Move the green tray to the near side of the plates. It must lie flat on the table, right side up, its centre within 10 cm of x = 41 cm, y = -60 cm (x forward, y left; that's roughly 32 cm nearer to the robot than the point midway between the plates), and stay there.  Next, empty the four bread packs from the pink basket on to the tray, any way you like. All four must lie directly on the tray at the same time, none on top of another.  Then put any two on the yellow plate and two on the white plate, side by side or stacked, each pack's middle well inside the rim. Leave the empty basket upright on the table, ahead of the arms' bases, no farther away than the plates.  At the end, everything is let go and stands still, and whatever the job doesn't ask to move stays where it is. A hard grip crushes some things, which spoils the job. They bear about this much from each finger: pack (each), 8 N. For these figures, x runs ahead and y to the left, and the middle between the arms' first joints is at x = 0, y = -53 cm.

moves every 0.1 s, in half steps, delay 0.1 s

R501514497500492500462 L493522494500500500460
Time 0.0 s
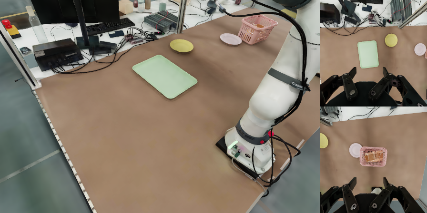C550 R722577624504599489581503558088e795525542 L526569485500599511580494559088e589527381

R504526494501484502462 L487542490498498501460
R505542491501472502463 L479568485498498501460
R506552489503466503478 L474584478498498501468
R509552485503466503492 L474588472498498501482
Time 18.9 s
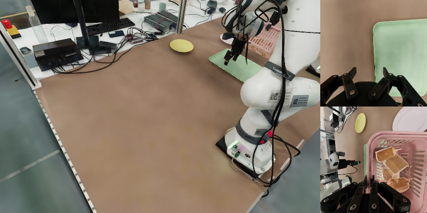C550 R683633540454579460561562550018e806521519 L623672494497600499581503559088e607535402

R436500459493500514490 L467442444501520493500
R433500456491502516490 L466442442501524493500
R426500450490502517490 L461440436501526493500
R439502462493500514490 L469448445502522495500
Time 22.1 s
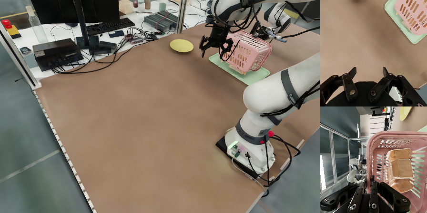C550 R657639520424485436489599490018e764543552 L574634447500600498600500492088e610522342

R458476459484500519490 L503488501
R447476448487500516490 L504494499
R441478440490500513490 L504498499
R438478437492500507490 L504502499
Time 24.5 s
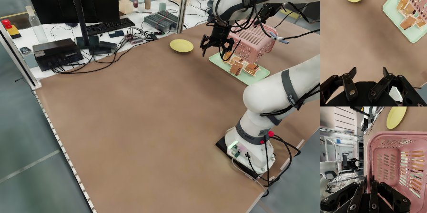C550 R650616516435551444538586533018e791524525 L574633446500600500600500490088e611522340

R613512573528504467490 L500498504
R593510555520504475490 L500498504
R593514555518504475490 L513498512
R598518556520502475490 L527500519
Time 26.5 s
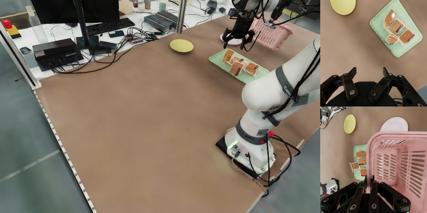C550 R694631555471592474570539560018e808521516 L609632470500600500600500500088e610521359

R596552561523504476490 L571500553500492500500
R583544551520504479490 L559500545
R582546553520506479490 L560500547500494500500
R581550558522506478490 L561500549500494500500
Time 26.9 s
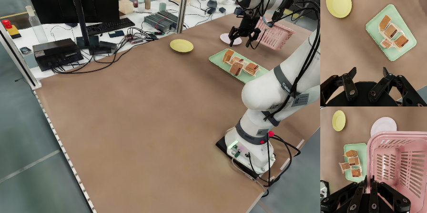C550 R703637561479596480573529562018e808521516 L619633477501600500600499504088e610521365

R584558565523504478490 L567500553499494503500
R571552553520504481490 L554500543
R570554552518504480490 L555500545500496504500
R569558554520504479490 L552500548498494505500
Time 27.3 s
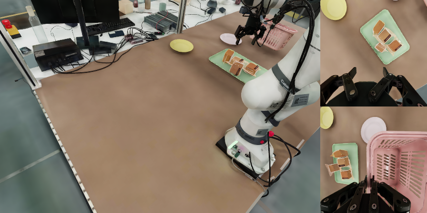C550 R712644569487598488575518564018e806521517 L631633484503600501600497507088e610523374

R574564561521504477490 L556498553499494507500
R564554552519504482490 L543496543497496508500
R556550542515504483490 L546498544497496508500
R549544536514502486490 L549498547497496508500
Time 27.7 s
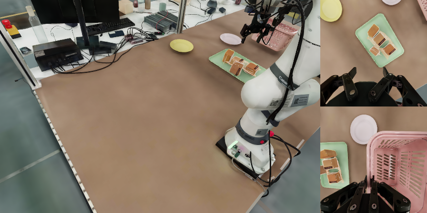C550 R718650576494600493576509564018e804521519 L641633491504600501599496511088e611525382

R548542534514502486490 L556496553499496509500
R542536529513502488490 L544496545499496509500
R537536522511502489490 L543496543499496507500
R532534515510502492490 L536496542499496507500
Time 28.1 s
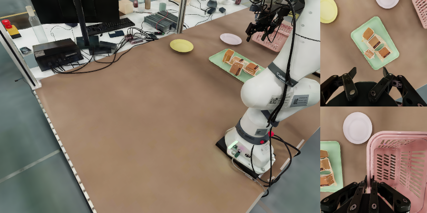C550 R721654579497600496576505564018e802522521 L650633497503600501599496513088e611528389

R529532512508502493490 L533494540499498509500
R528530510508502493490 L528492536499498509500
R528526510508502493490 L523492532499498509500
R526522511508502493490 L512492523499500509500
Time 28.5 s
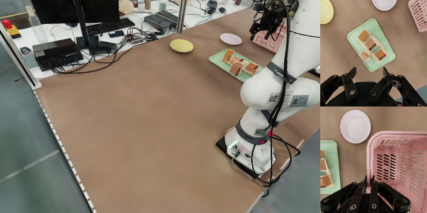C550 R722657579498600496577504564018e801522523 L657634502503600500599497515088e612531395

R525522509509502494490 L504492520499500509500
R525522509509502494490 L500492517499500509500
R525524509509502494490 L500490515499500509500
R527526508509502494490 L502490514501500508500
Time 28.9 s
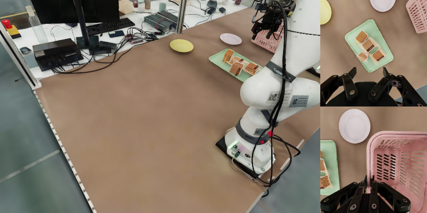C550 R721658579498600497577504564018e800522524 L660634504503600499599497516088e613533398

R527526508507502495490 L502490514501500508500
R526526507506502493490 L502490514501500508500
R525522507506502493490 L496492510501500508500
R525518507507500495490 L490492508501500508500
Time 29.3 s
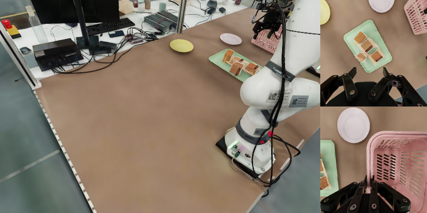C550 R722660579498600497577504564018e799522525 L663634506504600500598496517088e614534400

R523514508507500495490 L487492505501500508500
R523514508507500495490 L484490504501500508500
R523514508507500495490 L484490502501502508500
R525514507507500495490 L487490501500502506500
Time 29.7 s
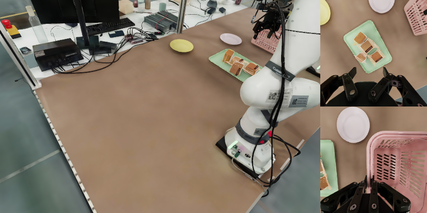C550 R722660580498600497577503564018e799522525 L662634506502600500599498517088e614534400

R522512506505502496490 L492492501
R518508501 L494496500
R513506499 L496500500
R512504497
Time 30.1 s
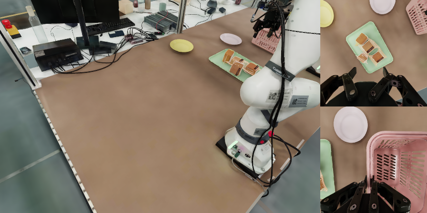C550 R724661581499600500577501564018e799522525 L661632506500600500599500516088e614534400

R510502498
R510502498
R509502496
R507502497
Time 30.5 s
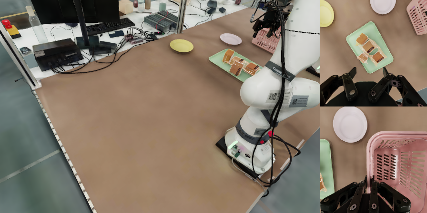C550 R724662581499600500577501564018e799522525 L661633506500600500599500516088e614534400

R507502497
R507502497
R507502497
R507502497 L504512499504508500500
R507502497 L506522500508516499500
R507502497 L513542501514530497500
R507502497 L519558503519540494500
R507502497 L520568501523548493500
R507502497 L519572499525552492500
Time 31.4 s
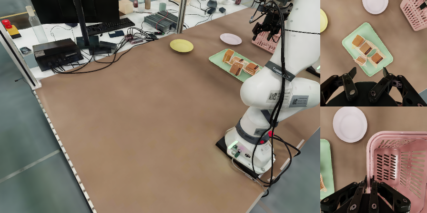C550 R724662581499600500577501564018e799522525 L664640507502600506600498500088e613534400

R507502497 L516570498527552491500
R507502497 L514568498527552491500
R507502497 L515566500527552493500
R507502497 L515566500527552493500
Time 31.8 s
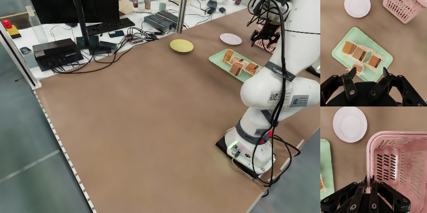C550 R724662581500600500577501564018e799522525 L667651507510598517596495474088e612535401

R507502497 L518566501526552494500
R507502497 L518564501523548493500
R507502497 L512550504519538494500
R507502497 L510542504517532493500
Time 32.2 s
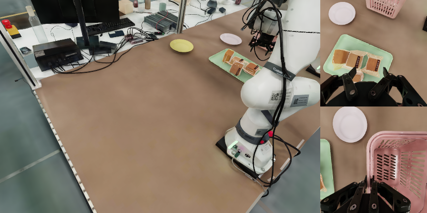C550 R724662581500600500577501564018e799522525 L671661507518595524587496451088e611537404

R507502497 L507532506515526494500
R507502497 L507526506513524495500
R507502497 L504522505514520497500
R507502497 L504520505512518497500
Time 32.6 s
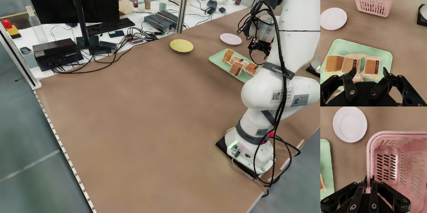C550 R724662581500600500577501564018e799522525 L672666507523594527581497441088e609539407

R507502497 L501512504510512498500
R507502497 L499512503507512497500
R507502497 L499512503509512496500
R507502497 L500514504509514496500
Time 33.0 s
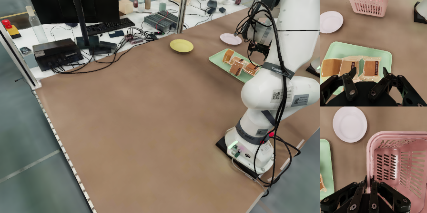C550 R724662581500600500577500564018e799522525 L673668507525593528577498436088e608541409

R507500497 L497514503509512496500
R507500497 L497510503507508497500
R507502497 L496504501506504498500
R507500497 L496500501
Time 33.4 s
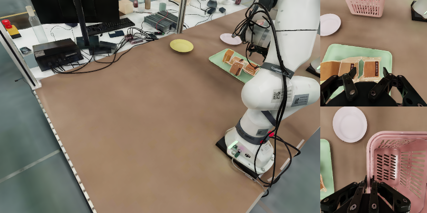C550 R724662581500600500577500564018e799522525 L674670507527592528575499433088e608542410

R507500497 L494498502
R507500497 L494498502
R507500497 L494500500
R507500497 L494500500
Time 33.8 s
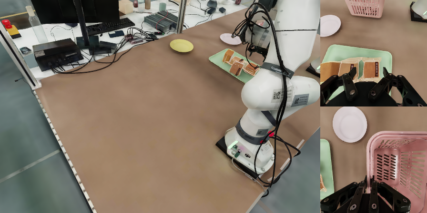C550 R724662581500600500577500564018e799522525 L674669508528591529574499433088e607542411

R507500497 L494500500
R507500497 L496498500
R507500497
R507500497
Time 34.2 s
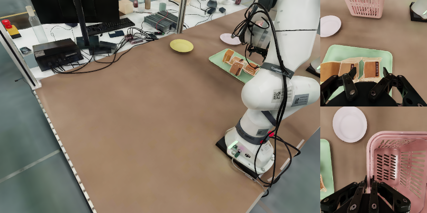C550 R724662581500600500577500564018e799522525 L673670508528591530574499433088e607542411

R507500497
R507500497 L499518496
R507500497 L501536493
R507500497 L505558491
R507500497 L512576493
R507500497 L517584495
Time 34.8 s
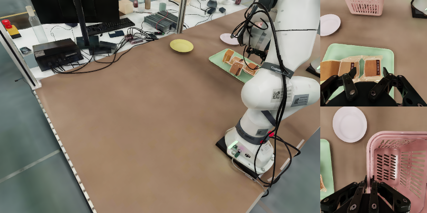C550 R724662581500600500577500564018e799522525 L672675506527591530573501432088e608544412

R507500497 L517584500
R507500497 L517570504
R507500497 L515554511
R507500497 L515540516
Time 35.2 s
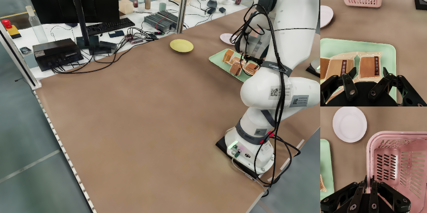C550 R724662581500600500577500564018e799522525 L672685504527591530573500431088e611548416

R507500497 L513532516
R507500497 L513522516
R507500497 L514516514
R507500497 L514510514
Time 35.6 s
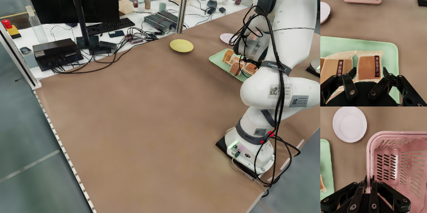C550 R724662581500600500577500564018e799522525 L672688505527591530573501431088e612550418

R507500497 L513508512
R507500497 L513508512499496498480
R507500497 L513508510499496498480
R506500498 L511508511499496498481
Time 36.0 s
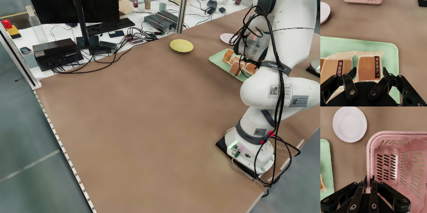C550 R724662581500600500577500564018e799522525 L673688505528591530573500432073e612551419

R506500498 L507508508500498500495
R505500496 L503508503
R505500496 L500506500
R505500496 L499504498
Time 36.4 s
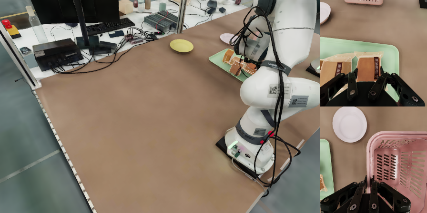C550 R724662581500600500577500564018e799522525 L674689506527591531574500433068e613552419

R505500496 L499504498
R505500496 L499502498
R505500496
R505500496
R505500496
R505500496
R505500496499500498533
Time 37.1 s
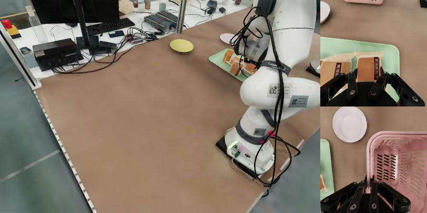C550 R724662581500600500577500564018e799522525 L674689506527591530574500433068e613552420

R505500496499500498533
R505500496499500498533
R502498499500500500523
R493492503503500501511
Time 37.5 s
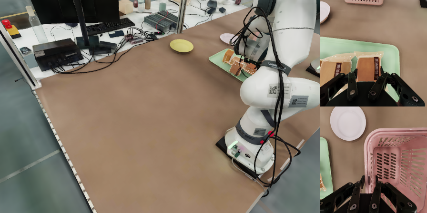C550 R726663580501600499577500563050e799522525 L674689506527591530574500433068e613552420

R490488506
R490488506
R491488504
R493490503
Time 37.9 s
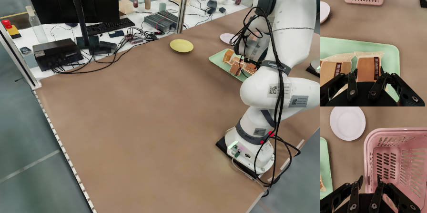C550 R725663580500600500577500563051e799522525 L674689506527591530574500433068e613552420

R494494500
R497498499
hold
L499482496
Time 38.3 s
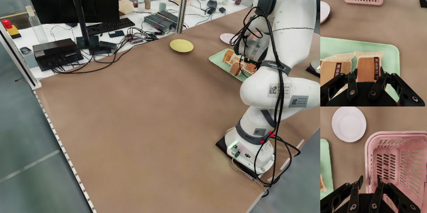C550 R725662580500600501577500563051e800522524 L674689506527591530574500433068e613551419

L499464496
R499478498 L499428496
R499456498 L497392497
R495416493 L478356504498498501500
R488384487498498501500 L458336508499494503500
R467404470498494501538 L431368517501490502500
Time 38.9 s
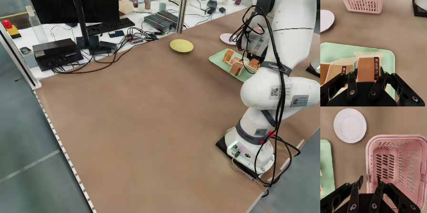C550 R724654581501600501577498564051e802522520 L675675509529591531574499433068e609547415

R446436453497492503538 L411412521501486502500
R430474438495492504537 L406454523501486502500
R442500446491494504526 L431480515500490500500
R440516447490494502514 L435490522499488498500
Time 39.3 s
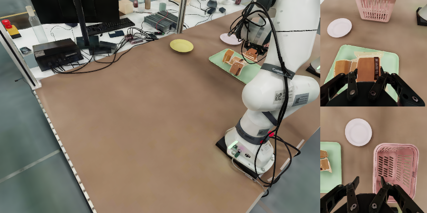C550 R717645576501600505574496567086e805522515 L663665514525590535579502439068e604541409

R432524448487494501500 L435488531501486497500
R419532442487492501500 L424488541502484495500
R427532452487494501500 L438484538502488495500
R421534454489492500500 L437482547504488494500
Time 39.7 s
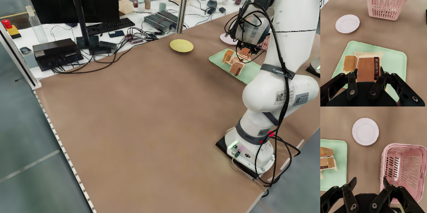C550 R710646569501600504572497570088e802522517 L652666517522591536583502444068e601541409

R420536457492492501500 L435484552506486493500
R410538454494490500500 L430486561506484493500
R424534462494492500500 L445490552506488493500
R423536458492492501500 L443492555506488493500
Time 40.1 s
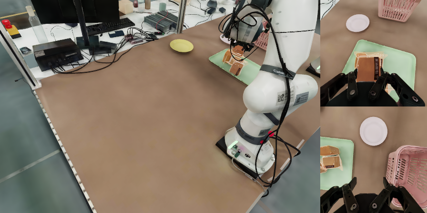C550 R701648562501600503569497573088e797522522 L641665523520590539587502450068e598541409

R420536457492492501500 L440492559506486493500
R412538453494490500500 L429492565508484493500
R426534461494492500500 L443490555506488493500
R422536456492492501500 L441490556506488493500
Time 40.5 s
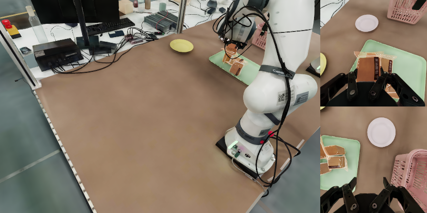C550 R692651557501600503566497575088e791524527 L631665529518589542590503456068e595543411

R419538455492492501500 L438490560506486493500
R412540452494490500500 L429490565508484493500
R425536457494492500500 L443490555506488493500
R423538453492492501500 L439492557508486493500
